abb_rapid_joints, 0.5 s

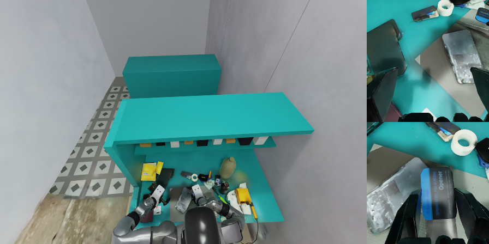R joints -29 -28 45 -30 88 46 -74, 237 -24 95, 61 23 -76, 35 -94 0, 36. L joints -63 111 -94 -33 -74 -2 -11, 231 167 152, 52 -52 -68, -70 -71 1, 81. Camera -60 63 1131, 67 -4 -74, -6 -100 -1
T_ROB_R: MoveAbsJ [-28.6,-28.2,44.9,-30.4,87.7,46.2,-74.1], vmax, fine, tool0;
T_ROB_R: g_MoveTo 35.8;
T_ROB_L: MoveAbsJ [-62.5,111.5,-93.7,-33.1,-73.7,-1.9,-10.6], vmax, fine, tool0;
T_ROB_L: g_MoveTo 80.5;

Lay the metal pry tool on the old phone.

T_ROB_R: MoveAbsJ [-36.9,-34.9,50.6,-26.4,79.2,53.9,-45.4], vmax, fine, tool0;
T_ROB_R: g_MoveTo 24.8;
T_ROB_L: g_MoveTo 81.4;
